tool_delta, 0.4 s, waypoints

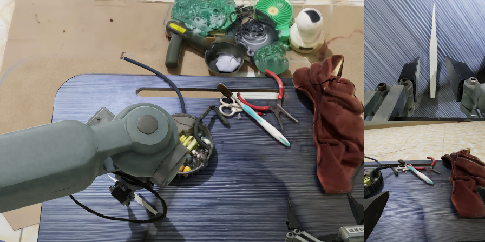R 225 826 293, -14 27 95, 99 3 14, 101. L -91 907 329, -14 98 11, 62 0 78, 31. Camera 929, 0 88 47, 100 0 0

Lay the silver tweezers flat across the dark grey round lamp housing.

L497501513500500500499
